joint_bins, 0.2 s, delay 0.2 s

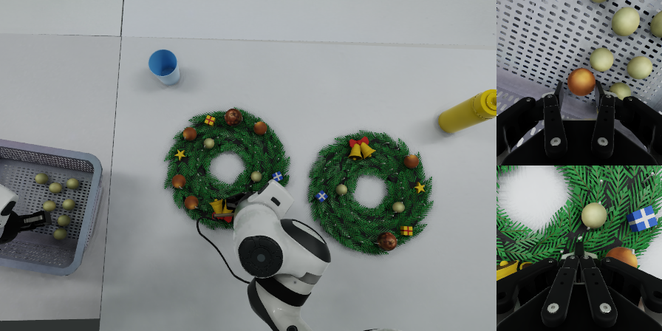R joints 49 14 -10 -126 -24 156 57, 486 -14 33, 35 4 -94, 8 -100 -1, 0. L joints 5 -17 5 -152 2 137 -5, 398 507 65, 1 0 -100, 29 -96 0, 44. Camera 435 1 867, 15 -1 -99, 2 -100 1

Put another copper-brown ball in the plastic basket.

128 128 128 128 128 128 128 1 128 121 127 132 128 116 127 127
